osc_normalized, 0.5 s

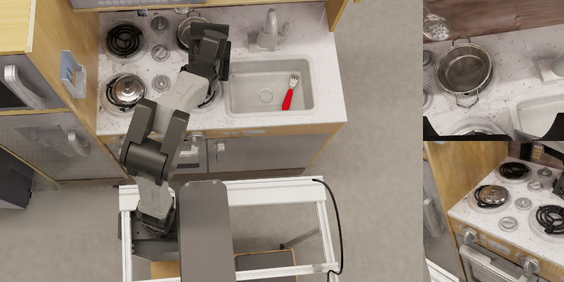R 404 -153 56, 69 -11 -71, -15 -99 1, 54. Camera -141 -126 1128, 30 -2 -95, -6 -100 0

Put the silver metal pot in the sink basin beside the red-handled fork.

[0.096, 0.071, -0.016, -0.003, -0.070, 0.111, -0.51]
